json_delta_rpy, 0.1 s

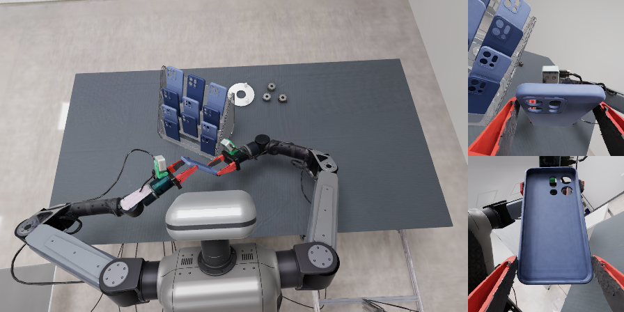R 340 17 228, -45 86 24, 60 49 -63, 71. L 344 98 297, 58 -81 -8, -61 -49 62, 71. Camera 79 -44 1141, 32 -2 -95, -8 -100 -1

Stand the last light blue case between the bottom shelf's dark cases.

{"right": {"grip": 0.63}, "left": {"grip": 0.59}}
